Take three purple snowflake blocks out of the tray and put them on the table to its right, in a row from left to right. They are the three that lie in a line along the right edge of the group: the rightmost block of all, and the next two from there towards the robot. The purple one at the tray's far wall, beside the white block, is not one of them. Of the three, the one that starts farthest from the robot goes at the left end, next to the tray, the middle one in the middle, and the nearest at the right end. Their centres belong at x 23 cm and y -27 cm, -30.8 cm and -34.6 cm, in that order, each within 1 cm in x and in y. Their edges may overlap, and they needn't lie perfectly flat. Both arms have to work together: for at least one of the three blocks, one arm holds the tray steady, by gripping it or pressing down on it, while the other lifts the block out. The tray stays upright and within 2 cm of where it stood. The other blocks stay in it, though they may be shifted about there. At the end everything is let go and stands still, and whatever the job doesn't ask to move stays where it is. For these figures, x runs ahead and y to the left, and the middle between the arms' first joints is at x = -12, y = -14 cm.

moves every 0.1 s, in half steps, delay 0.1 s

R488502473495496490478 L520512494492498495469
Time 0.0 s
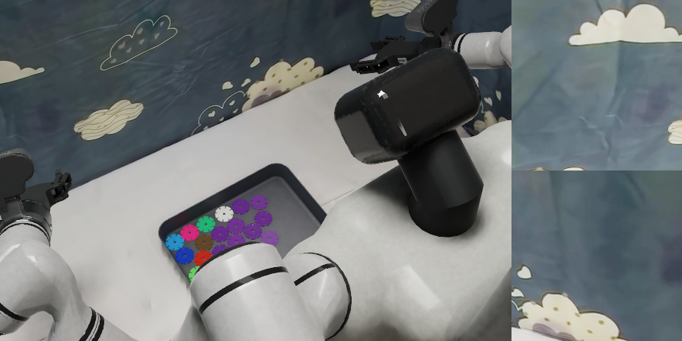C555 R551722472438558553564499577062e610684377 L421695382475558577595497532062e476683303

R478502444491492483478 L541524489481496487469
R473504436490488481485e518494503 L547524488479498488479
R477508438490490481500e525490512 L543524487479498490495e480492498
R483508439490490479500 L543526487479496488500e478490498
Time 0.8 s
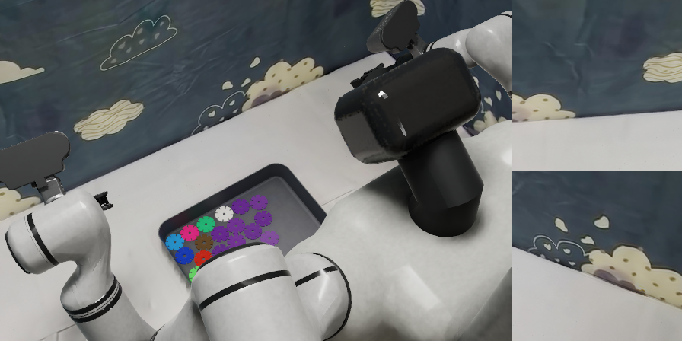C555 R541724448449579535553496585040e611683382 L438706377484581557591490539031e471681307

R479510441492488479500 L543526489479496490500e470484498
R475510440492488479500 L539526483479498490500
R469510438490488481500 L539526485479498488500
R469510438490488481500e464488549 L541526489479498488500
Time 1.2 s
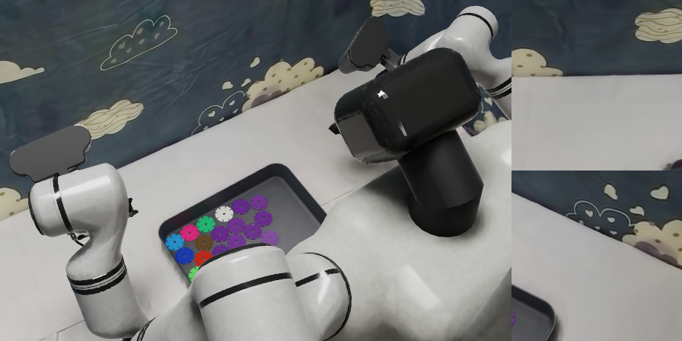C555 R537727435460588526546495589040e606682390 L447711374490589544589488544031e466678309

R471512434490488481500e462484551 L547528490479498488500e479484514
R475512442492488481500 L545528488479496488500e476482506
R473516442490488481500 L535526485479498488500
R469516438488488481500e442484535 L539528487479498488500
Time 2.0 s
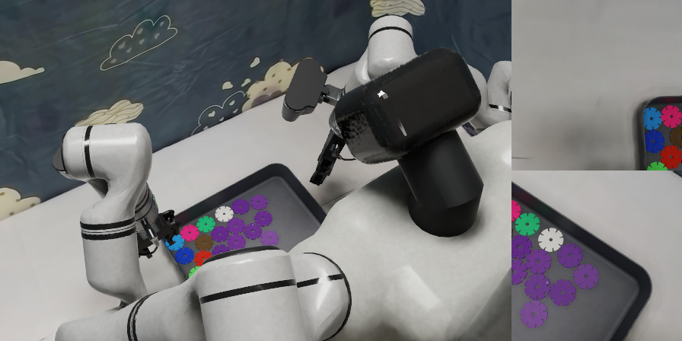C555 R528733413481598509533498594040e588677403 L463722370505598518584486552031e463675316

R485510467495494492500e476478526 L515514493490498495500
R488506475497496492500e481474536 L518512497492500495500
R491502489500496494500 L516508497494500496500e478482496
R491502489498496496500 L512508497496500496500e469478490
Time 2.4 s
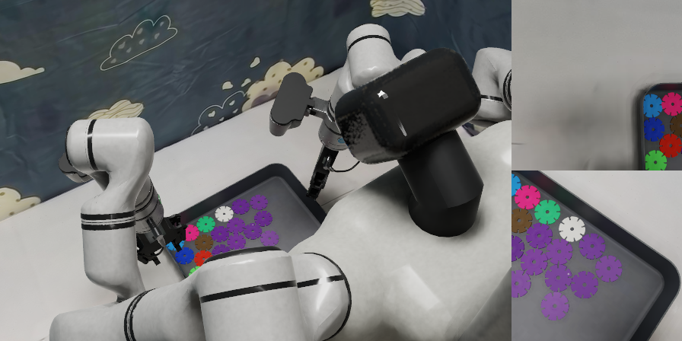C555 R526735407486599506530499595040e584674406 L467725369509599512583486554031e461673317

R493504485496496496500 L502504498496500498500
R493504485e488480521 L504506498
R491504485498498496500e488476525 L508506499496500496500
R494502494 L510506497e480482498
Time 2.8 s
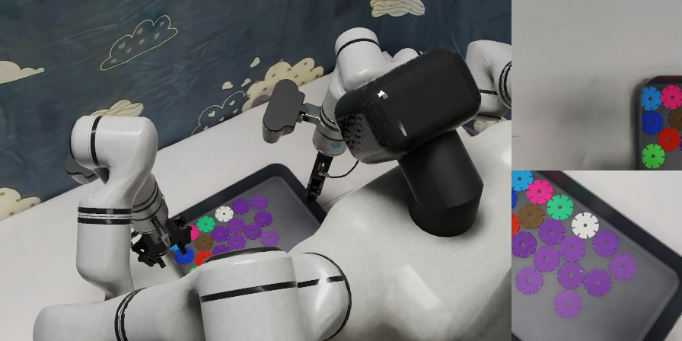C555 R524736404489599503529500596040e582672408 L468726368510599509583486554031e458671316

R496500496 L506502500e477482494
R498500496 L496498500
hold
hold
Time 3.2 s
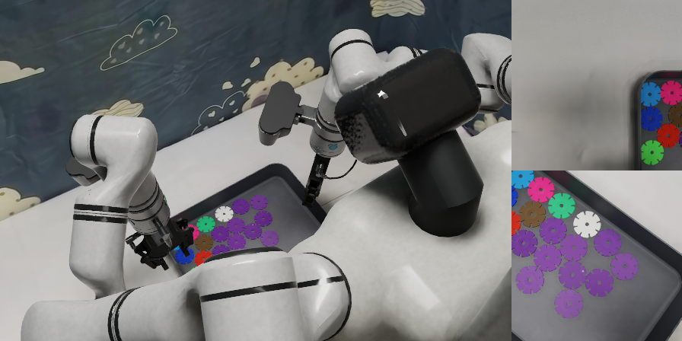C555 R524736404490599503528500596040e580671409 L469727368511599508583486555031e456669316

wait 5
R490506481498512496500 L500510502
R481514461496524494500 L500520502
R474522452496526494500 L500530500
R479528458498526494500e461494489 L502532500e497500490
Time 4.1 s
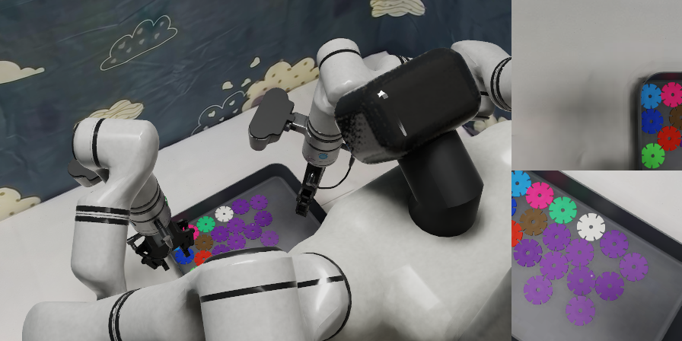C555 R521738399493600502540501592040e576672407 L469729368511599508583486554031e456669315

R486516475500516496500e477482510 L502520500e493494492
R489514483500512496500 L496514500
R489518483500516496500 L498518500
R486520475498514498500 L500520498
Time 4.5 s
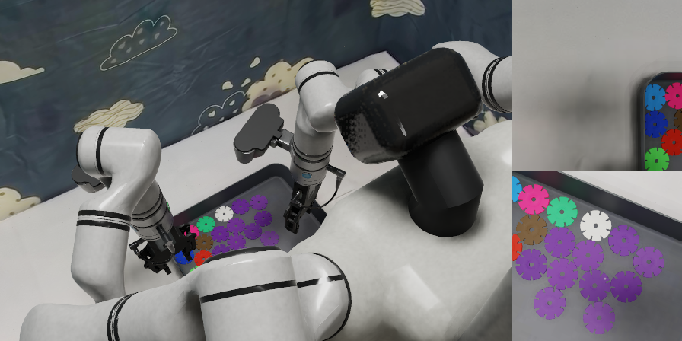C555 R519742394497600502552500585040e570670405 L469733369511599508583486554031e456669314

R489512485498510498500e485484511 L502514498
R493508488498508498500e486476521 L500512498
R494504494500508498500 L500510500
R493506492500508498500 L500510500
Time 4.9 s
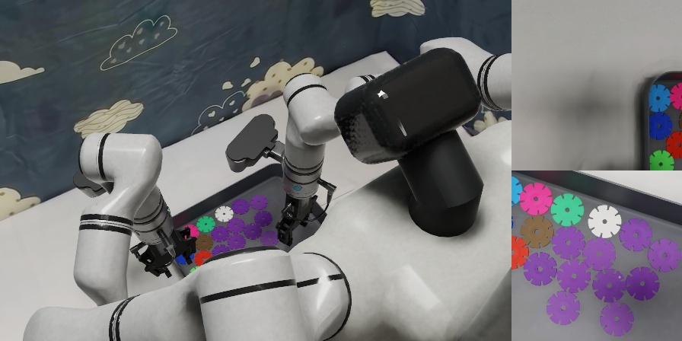C555 R517745390499600500559501581040e567669405 L469736369511599508583486554031e456670313

R493506488500506498500 L500510500
R491506491500508500500e485482511 L500510498
R491506489500508500500e485476517 L502510498
R496504498500504498500 L502508498
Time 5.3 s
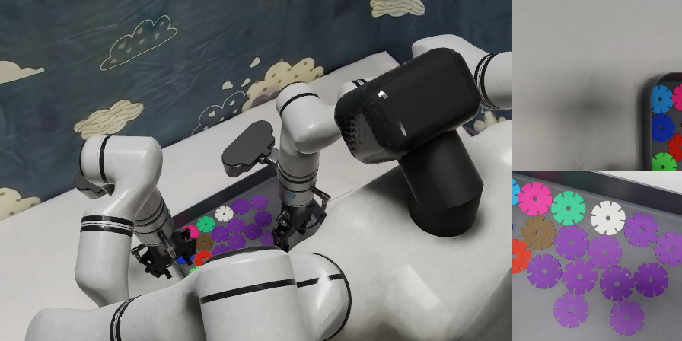C555 R516747387500600500564500577040e565667405 L469737369511599508583486554031e457670313

L500506498
L500504498
hold
hold
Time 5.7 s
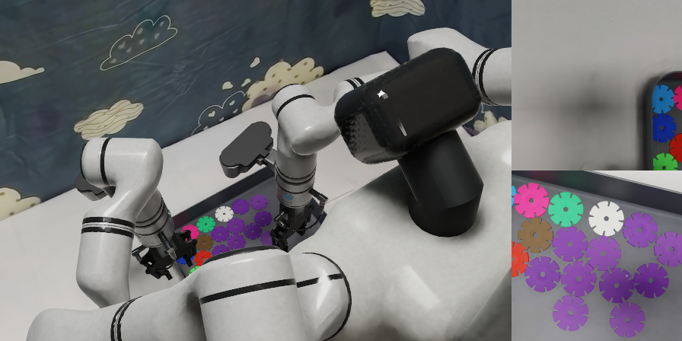C555 R515747387501600500565500576040e563665406 L469738369511599508583486554031e457671312

hold
R480504506500500502504 L502516502
R467508513 L502526504
R465506513 L504526504
R473504508e472472504 L504520504
R478508506e475470508 L504520502
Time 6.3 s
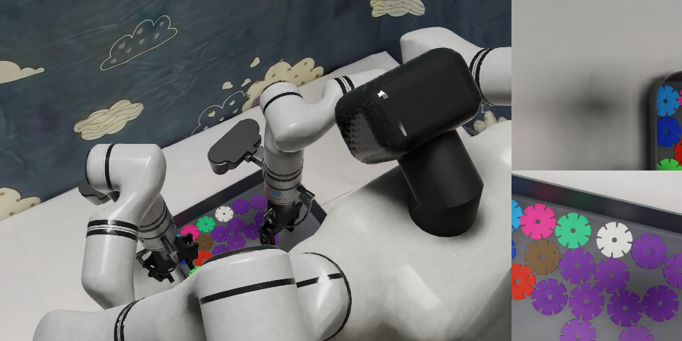C555 R510748389500600500565500576043e560664405 L470743370511599508583486555031e458672312

R485508511 L502518502
R489510509 L502516500
R490510505 L502514502
R494506500e486484503 L502510500
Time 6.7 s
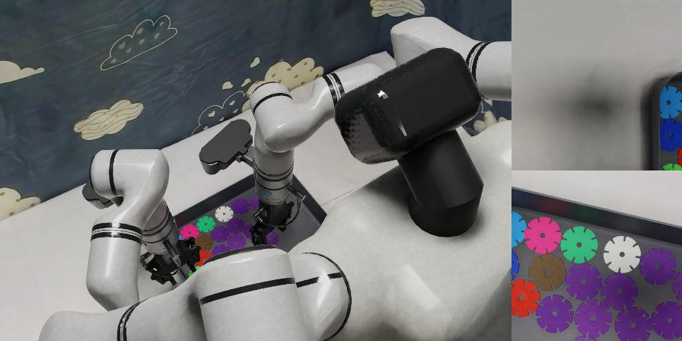C555 R507750391500600500565500576043e557660406 L470746370511599508583486555031e459673312

R498508500e488482507 L502510500
R498510506 L502512500
R500510506 L502512500
R500506502 L500506500
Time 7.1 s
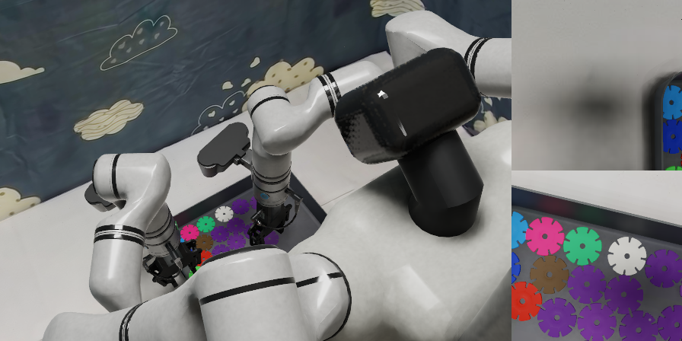C555 R506752390500600500565501576043e555658406 L471748370511599508583486555031e460674312

R500506502
R500506502
R500506502
R500506502
R500506502
R500506502
R500506502
R500506502
R500506502
R500506502
R500506502
R500506502
R500506502500500500478 L500500500500500500469
R500506502500500500478 L500500500500500500469
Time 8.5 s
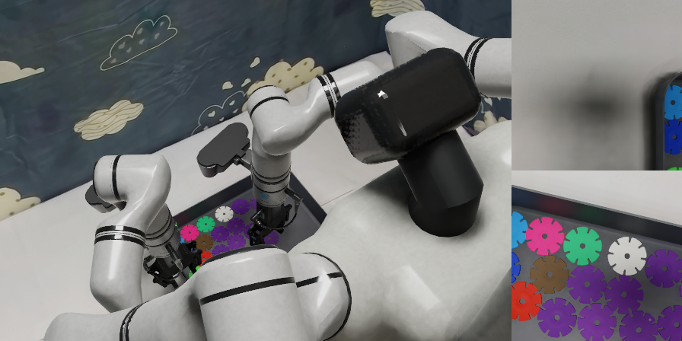C555 R506752390500600500565500576040e555658406 L471748370512599508583486555025e460674312

R502500500500500500485 L500500500500500500481
R506500502502502498493
R504500504502502498493
R502500504500500500493
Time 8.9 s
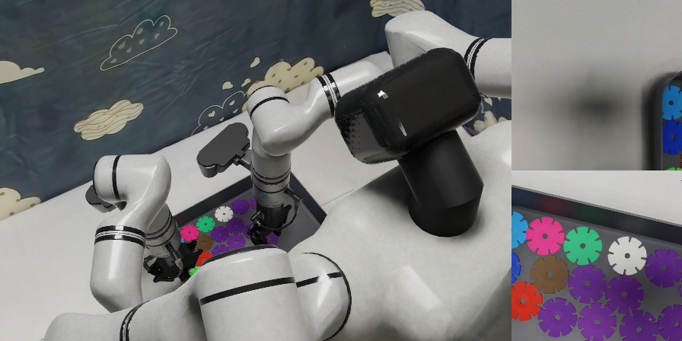C555 R506752390500600500565500576029e555658406 L471748370512599508583486555002e460674312

R502480502
R502460502
R507458513
R510466519
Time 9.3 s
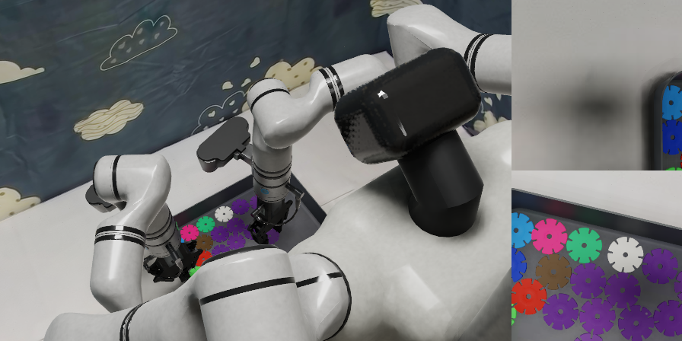C555 R506747390500600499565501576029e556656408 L471748370512599508583486555003e460674312

R512474521e504474524
R511480515e504474520
R507482515
R505486512
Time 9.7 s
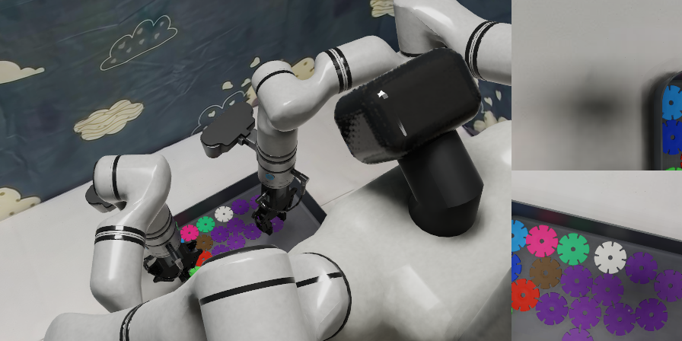C555 R508742393500600499565501576029e557652412 L471748370512599508583486555003e460674312

R507486510
R505486510
R507488510
R507490510
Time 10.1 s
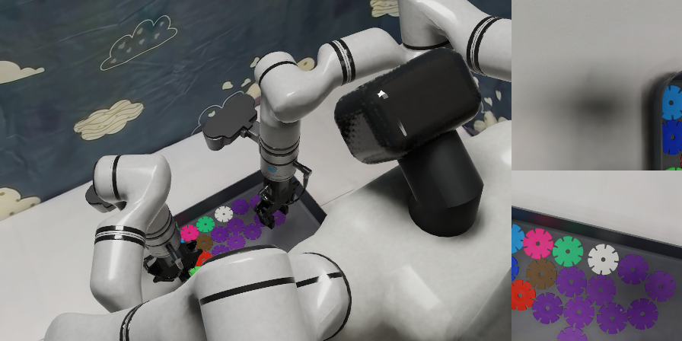C555 R509739394500600499565501576029e558651414 L471748370512599508583486555003e460674312

R504494506
R502498504e496490504
hold
R500500504
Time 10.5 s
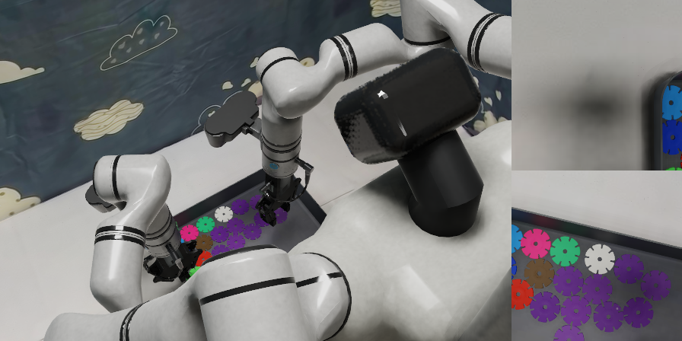C555 R509738394500600499565501576029e558650415 L471748370512599508583486555003e460674312

R502500504
R502500504
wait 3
R520500527
R536500549
R532502546
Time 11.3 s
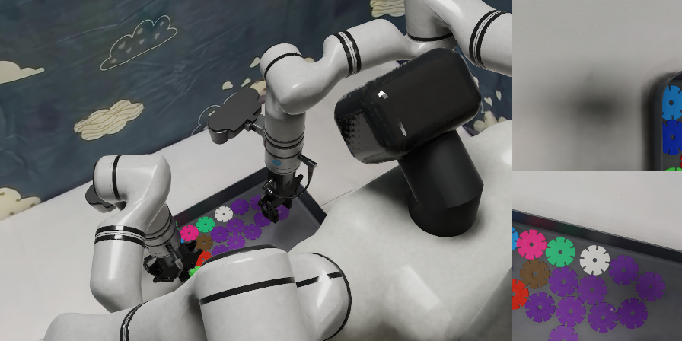C555 R511738397499600499564501577029e560649417 L471748370512599508583486555003e460674312

R531502544
R538502549
R536504549
R534504546
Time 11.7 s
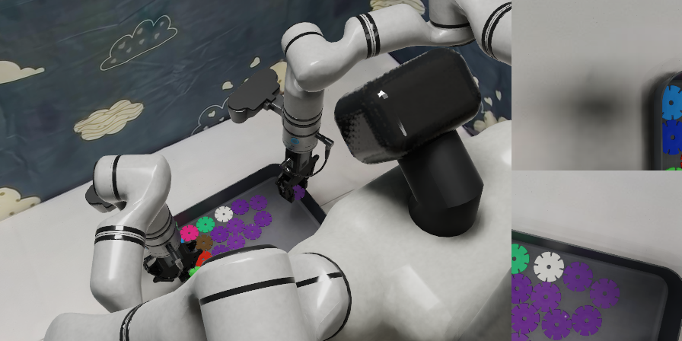C555 R518738407500600500565500576029e569648422 L471748370512599508583486555003e460674312

R538504551
R536504547
R534506546
R536508549
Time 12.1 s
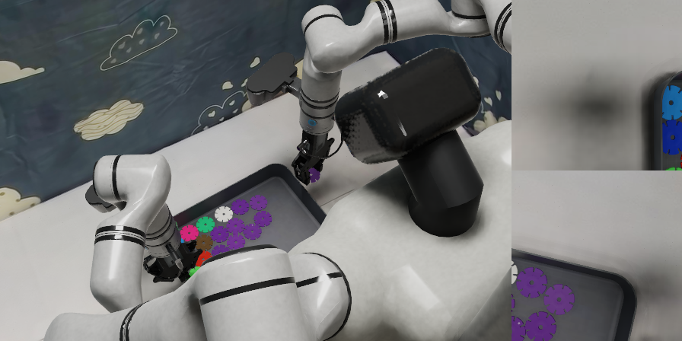C555 R525739416500600500564500576029e576648425 L471748370512599508583486555003e460674312

R534506548
R534510546e532510504
R536514549e536512501
R536514547
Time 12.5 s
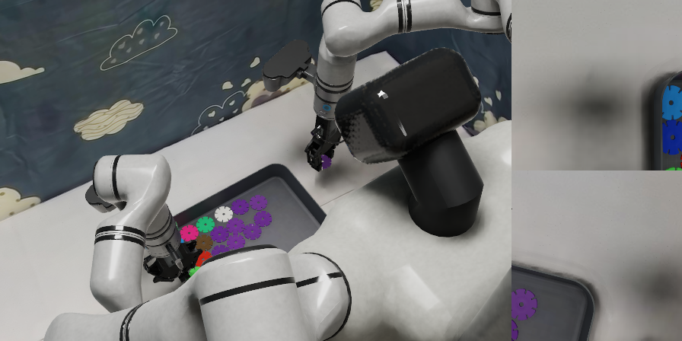C555 R532741426500600499564501577029e583648427 L471748370512599508583486555003e460674312

R527516538
R521520533
R522522528
R516516521
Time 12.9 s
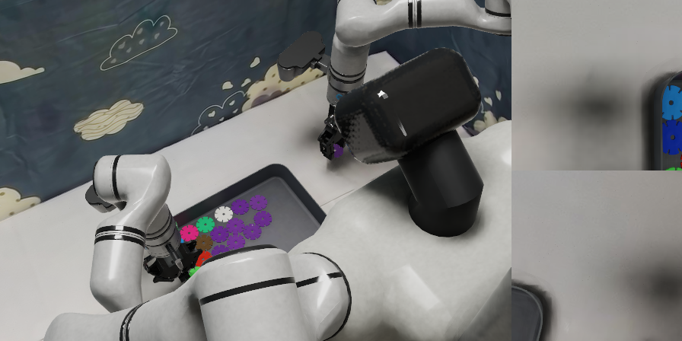C555 R537744434500600500565500576029e588649427 L471748370512599508583486555003e460674312

R511518513
R509520507
R506520502
R504516502
